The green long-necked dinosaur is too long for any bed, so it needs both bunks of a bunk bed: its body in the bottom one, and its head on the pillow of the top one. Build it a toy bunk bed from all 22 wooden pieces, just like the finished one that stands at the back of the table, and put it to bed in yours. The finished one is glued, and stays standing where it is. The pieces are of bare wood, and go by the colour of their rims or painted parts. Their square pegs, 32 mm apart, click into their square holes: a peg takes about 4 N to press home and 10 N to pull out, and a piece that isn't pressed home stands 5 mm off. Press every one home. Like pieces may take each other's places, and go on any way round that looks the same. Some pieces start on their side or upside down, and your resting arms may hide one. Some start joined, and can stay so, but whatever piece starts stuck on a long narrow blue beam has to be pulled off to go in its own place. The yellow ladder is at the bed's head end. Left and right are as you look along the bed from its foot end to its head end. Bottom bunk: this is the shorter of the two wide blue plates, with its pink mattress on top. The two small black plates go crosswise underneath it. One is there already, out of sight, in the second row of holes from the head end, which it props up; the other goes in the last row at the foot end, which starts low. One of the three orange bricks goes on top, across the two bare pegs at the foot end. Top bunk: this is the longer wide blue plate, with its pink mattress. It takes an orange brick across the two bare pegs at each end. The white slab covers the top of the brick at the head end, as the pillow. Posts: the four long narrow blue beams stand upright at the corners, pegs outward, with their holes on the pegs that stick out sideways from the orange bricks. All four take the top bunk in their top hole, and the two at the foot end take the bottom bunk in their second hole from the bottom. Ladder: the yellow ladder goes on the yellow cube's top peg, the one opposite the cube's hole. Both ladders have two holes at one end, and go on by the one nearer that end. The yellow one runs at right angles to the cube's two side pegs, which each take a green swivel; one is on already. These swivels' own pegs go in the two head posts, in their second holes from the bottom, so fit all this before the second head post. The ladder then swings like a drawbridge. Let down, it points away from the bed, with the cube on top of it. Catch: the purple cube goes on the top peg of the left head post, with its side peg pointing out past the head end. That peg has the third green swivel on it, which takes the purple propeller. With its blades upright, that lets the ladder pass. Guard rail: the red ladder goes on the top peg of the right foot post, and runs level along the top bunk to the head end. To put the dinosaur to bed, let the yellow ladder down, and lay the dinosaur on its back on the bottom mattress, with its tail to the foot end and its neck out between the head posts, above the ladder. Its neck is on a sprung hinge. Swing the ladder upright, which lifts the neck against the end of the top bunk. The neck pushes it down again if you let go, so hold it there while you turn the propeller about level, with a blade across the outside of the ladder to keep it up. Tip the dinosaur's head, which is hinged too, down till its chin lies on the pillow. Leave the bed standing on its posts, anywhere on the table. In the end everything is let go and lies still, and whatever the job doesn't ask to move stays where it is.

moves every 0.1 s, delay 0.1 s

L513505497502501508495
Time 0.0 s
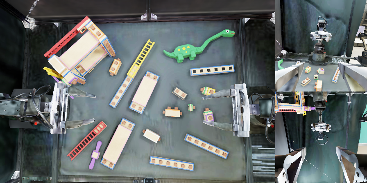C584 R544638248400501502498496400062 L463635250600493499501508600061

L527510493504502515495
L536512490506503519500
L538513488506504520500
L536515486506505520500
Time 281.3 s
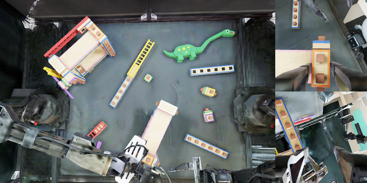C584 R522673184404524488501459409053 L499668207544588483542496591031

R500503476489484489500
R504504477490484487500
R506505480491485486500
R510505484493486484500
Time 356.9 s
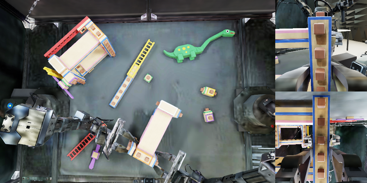C584 R505687204414519547452500412031 L491687212590492456543496590026

R498500506 L501499495492499504490
R498500506 L501499496495500503490
R498500506 L501500498498500501490
R498500506 L502500498500501499490
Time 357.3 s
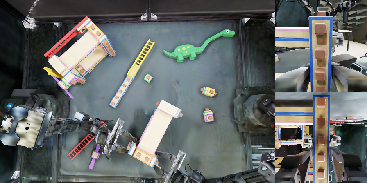C584 R505687204414519547452500412031 L492687211590492458542500591026

R498500506 L502500499501501499490
R498500506 L503500500
R498500506 L503500499
R498500506 L503500499
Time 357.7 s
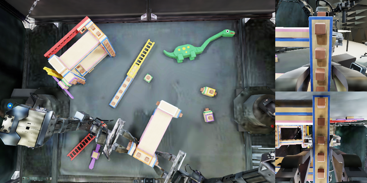C584 R505687204414519547452500412031 L491687211590492457543499590026

R498500506 L502500499
R498500506 L503500499
R498500506 L503500499
R498500506 L503500499
R498500506 L502500499
R498500507500502501490 L503499499500498498490
R497500507 L503499499500497497490
R497500508 L503498499500496497490
R497500509500503500490 L503497499500496497490
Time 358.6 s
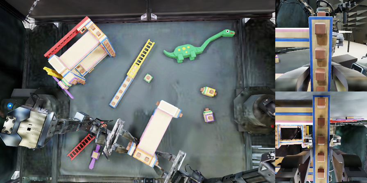C584 R505687204414519547453501412031 L492687211591491459541499591026

R497500509 L503497500501498497490
R497500509 L503498500502499497490
R497499509 L503497500503499497490
R497499509 L504497500503499497490
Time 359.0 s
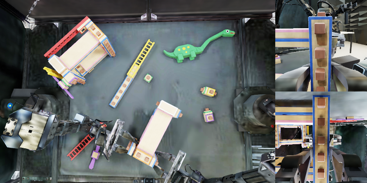C584 R505687204414519547452501412031 L492687211591490461539497592026

R497500508 L503497500501499498490
R497500508 L502497499498499500490
R496499508 L502497498497499500490
R497500509 L502497497495499501490
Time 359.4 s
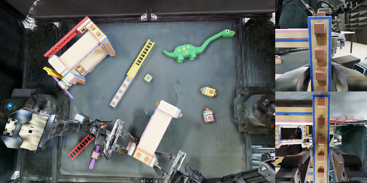C584 R505687204414519547452501412031 L492687212592490461539497592026

R497500509 L502495498497500500490
R497500509 L502495499500501499490
R497500509 L502495499501501498490
R497500509 L503495501502500497490
